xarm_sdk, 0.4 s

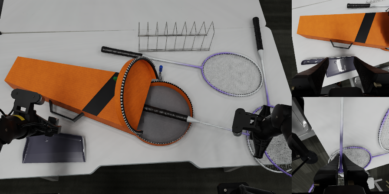R 192 -370 102, 3 -3 -100, 93 -36 4, 7. L 257 286 166, 45 -12 -89, -25 -97 0, 72. Camera -1 6 908, 39 -4 -92, -5 -100 2
right.set_servo_cartesian([191.7, -370.5, 102.3, 177.8, 1.2, 69.0])
right.set_gripper_position(61)
left.set_servo_cartesian([256.6, 286.0, 165.8, -179.9, -27.7, -14.8])
left.set_gripper_position(614)

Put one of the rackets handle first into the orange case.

right.set_servo_cartesian([221.1, -311.5, 80.7, 176.7, -1.7, 68.8])
right.set_gripper_position(0)
left.set_servo_cartesian([256.8, 285.7, 165.8, -179.9, -27.7, -14.9])
